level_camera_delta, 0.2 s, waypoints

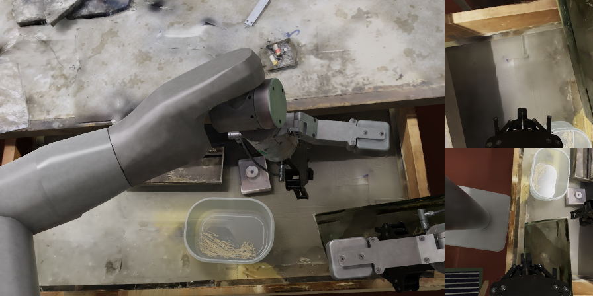R 106 708 110, -43 90 6, -9 -11 99, 2. L 19 759 261, 29 96 -3, -11 0 -99, 1. Camera 845, -15 91 38, 99 16 0

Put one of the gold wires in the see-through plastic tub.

R500500500500500500498 L498502497502496494499
